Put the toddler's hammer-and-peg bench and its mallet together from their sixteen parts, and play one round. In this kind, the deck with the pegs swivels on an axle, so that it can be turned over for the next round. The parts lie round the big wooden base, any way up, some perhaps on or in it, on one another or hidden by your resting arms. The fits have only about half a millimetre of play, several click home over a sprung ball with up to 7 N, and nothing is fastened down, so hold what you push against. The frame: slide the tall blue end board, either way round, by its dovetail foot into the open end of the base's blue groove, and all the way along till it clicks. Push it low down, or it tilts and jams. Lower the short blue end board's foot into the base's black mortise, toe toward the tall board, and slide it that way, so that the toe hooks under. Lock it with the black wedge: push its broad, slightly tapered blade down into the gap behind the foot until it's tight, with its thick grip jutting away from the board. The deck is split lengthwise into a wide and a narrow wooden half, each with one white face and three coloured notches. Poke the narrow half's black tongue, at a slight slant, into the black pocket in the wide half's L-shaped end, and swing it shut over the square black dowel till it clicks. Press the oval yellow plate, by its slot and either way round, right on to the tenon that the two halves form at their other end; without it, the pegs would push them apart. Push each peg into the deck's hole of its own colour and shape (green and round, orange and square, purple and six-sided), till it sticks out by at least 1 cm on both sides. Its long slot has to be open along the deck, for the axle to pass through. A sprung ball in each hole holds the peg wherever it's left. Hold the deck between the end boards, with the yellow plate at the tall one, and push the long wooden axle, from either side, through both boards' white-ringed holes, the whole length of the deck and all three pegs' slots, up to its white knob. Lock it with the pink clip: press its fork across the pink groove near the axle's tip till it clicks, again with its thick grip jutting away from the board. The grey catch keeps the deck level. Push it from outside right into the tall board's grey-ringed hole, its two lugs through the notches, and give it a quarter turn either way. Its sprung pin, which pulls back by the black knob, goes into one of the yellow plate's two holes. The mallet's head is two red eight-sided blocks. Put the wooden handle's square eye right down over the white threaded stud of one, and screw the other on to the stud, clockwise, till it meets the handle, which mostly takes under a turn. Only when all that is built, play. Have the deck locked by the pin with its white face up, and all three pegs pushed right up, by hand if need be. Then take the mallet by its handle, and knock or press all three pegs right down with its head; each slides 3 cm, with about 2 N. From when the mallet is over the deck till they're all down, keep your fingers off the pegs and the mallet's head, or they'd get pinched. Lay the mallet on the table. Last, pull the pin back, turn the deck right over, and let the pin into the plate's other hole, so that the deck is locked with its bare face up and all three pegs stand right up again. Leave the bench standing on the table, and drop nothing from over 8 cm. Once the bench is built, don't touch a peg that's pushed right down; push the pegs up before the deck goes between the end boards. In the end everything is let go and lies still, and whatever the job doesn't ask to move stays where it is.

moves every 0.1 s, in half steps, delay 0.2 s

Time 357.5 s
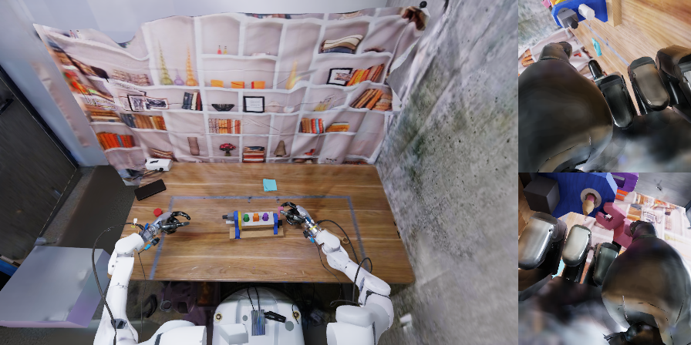C553 R531790414412456517503458409018e602750304 L420781393598521499489556582028e390747270

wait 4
R497504496
R496506491498504499490
R496506491
R496504491
R497504496
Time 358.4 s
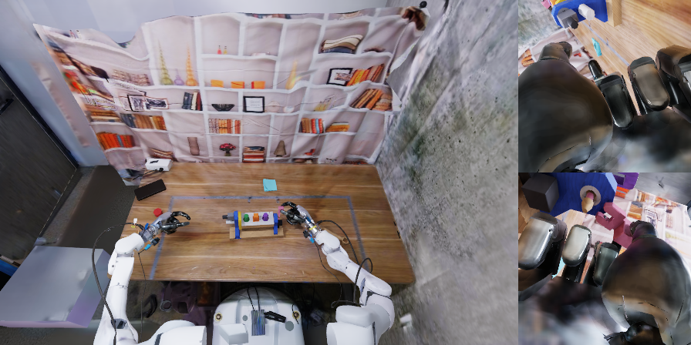C553 R531790414412457519501458409018e603750303 L420781393598521499489556582028e390747270

R499504497
R499504497
R499504497
R499504497
hold
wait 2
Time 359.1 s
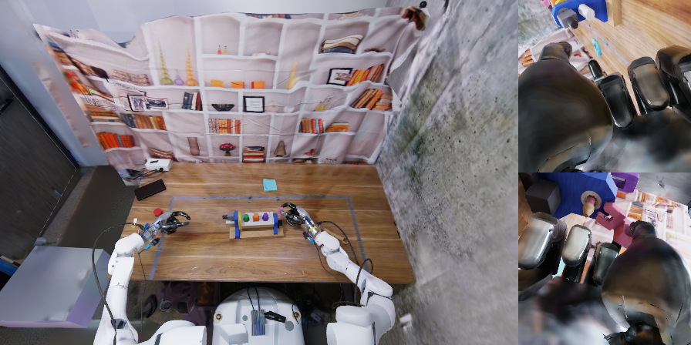C553 R531790414412457519501458409018e603750303 L420781393598521499489556582028e390747270

hold
R498502499
R499506497
R497508496
R499510497500498500490
R499510497
R501508498
R501508498
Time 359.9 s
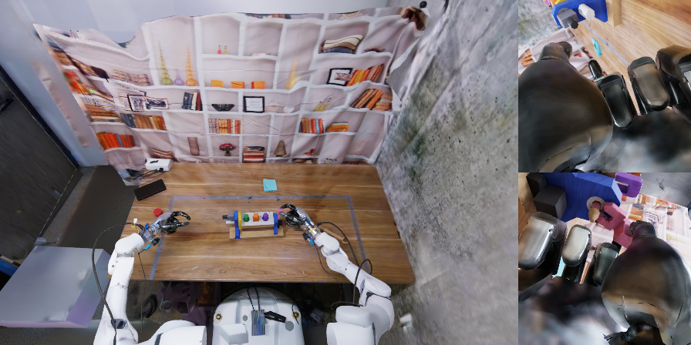C553 R531792413412457518502458409018e602751303 L420781393598521499489556582028e390747270

R500510496
R501514494
R500518491
R500500500500500500490
R500500500
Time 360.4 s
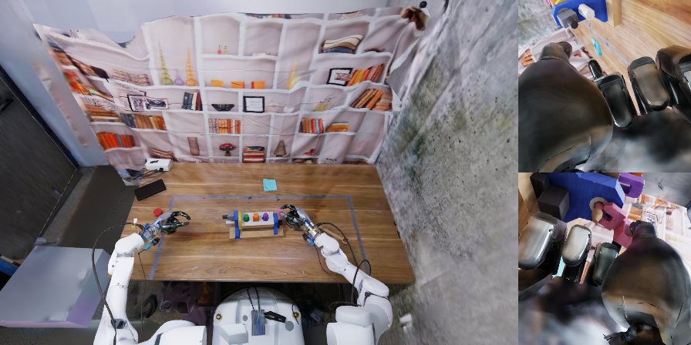C553 R531793412412456518502459409018e601752303 L420781393598521499489556582028e390747270

hold
hold
hold
hold
R500488504
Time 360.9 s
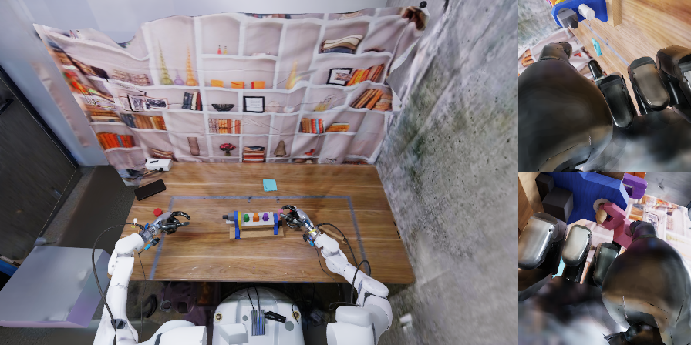C553 R531794412412456518502458409018e601752303 L420781393598521499489556582028e390747270

R500480509
R500474512
R501472514
R503480511
R503490506
R503498504
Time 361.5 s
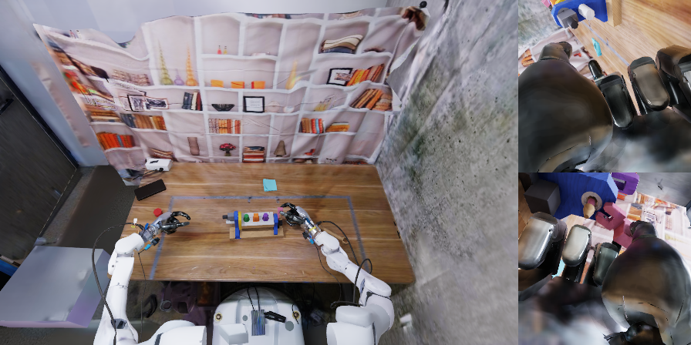C553 R530789414412456518502458409018e602751303 L420781393598521499489556582028e390747270

R503498504
R503498504
R503498504
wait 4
R504504497
R507508495
R508510493500502500490
R503508495
R500506496
